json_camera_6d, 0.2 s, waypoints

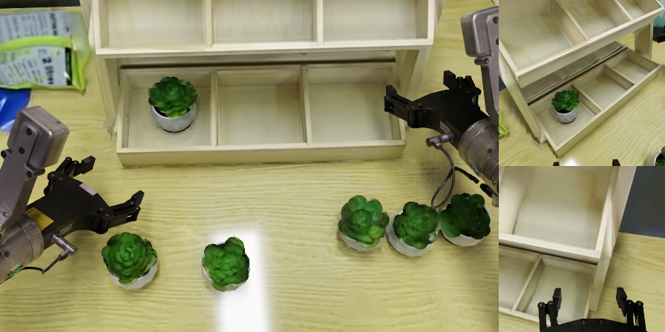R 215 -96 770, -24 -51 82, 96 -25 12, 71. L -167 21 741, 46 -36 81, 81 54 -21, 70. Camera 832, 0 -36 -93
{"right": {"position": [0.215, -0.096, 0.770], "rotation": [-0.146, -0.820, -0.553, 0.961, -0.251, 0.118], "gripper": 0.071}, "left": {"position": [-0.167, 0.021, 0.741], "rotation": [0.363, -0.759, -0.541, 0.812, 0.542, -0.215], "gripper": 0.070}}

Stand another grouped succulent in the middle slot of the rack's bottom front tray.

{"right": {"position": [0.215, -0.096, 0.770], "rotation": [-0.146, -0.820, -0.553, 0.961, -0.251, 0.118], "gripper": 0.071}, "left": {"position": [-0.188, 0.076, 0.722], "rotation": [0.431, -0.719, -0.545, 0.742, 0.627, -0.240], "gripper": 0.071}}
